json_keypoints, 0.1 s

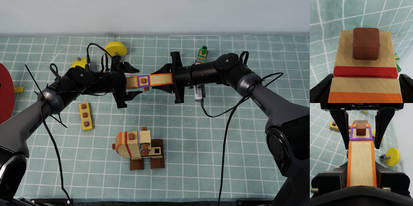R 376 -5 143, 16 81 -56, 91 10 41, 31. L 373 59 139, 39 -58 -71, 91 12 40, 56. Camera -7 -3 852, 40 0 -92, 1 -100 0
{"right": {"points": [355.9, -102.5, 209.5, 352.2, -7.4, 132.1, 398.8, -2.4, 153.0]}, "left": {"points": [326.2, 129.4, 223.9, 407.5, 63.9, 153.8, 339.0, 54.9, 123.3]}}

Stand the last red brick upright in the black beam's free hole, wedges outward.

{"right": {"points": [355.7, -102.6, 209.4, 366.4, -5.8, 138.5, 384.6, -4.0, 146.6]}, "left": {"points": [314.3, 145.6, 243.6, 395.0, 79.1, 173.5, 325.5, 71.3, 142.6]}}
